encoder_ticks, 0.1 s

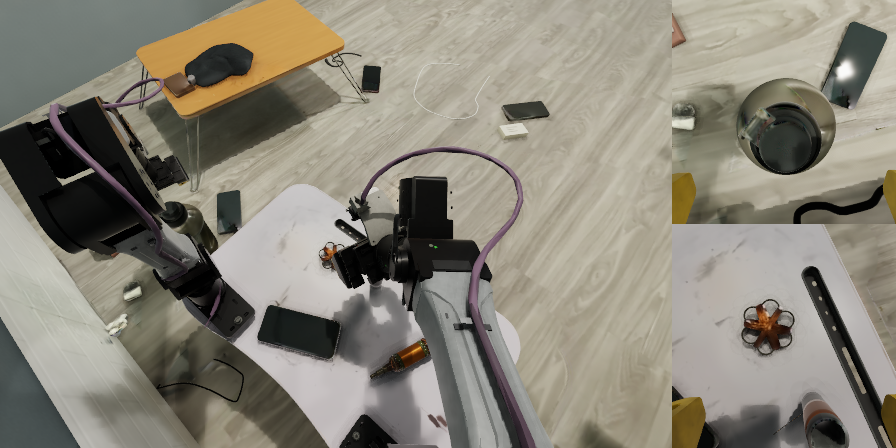R joints 39 79 55 -37 -19 -25, 224 19 390, 16 54 -82, 94 -34 -4, 87. L joints 74 78 40 -36 0 0, 72 483 301, 8 28 -96, 96 -28 -1, 93. Camera 0 -101 914, 38 32 -87, 65 -76 0
2490,2941,2678,1627,1838,1760,87,2888,2931,2505,1642,2047,2052,93

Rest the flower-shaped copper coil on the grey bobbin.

2601,3125,2868,1430,2008,1914,88,2888,2931,2505,1642,2047,2052,94
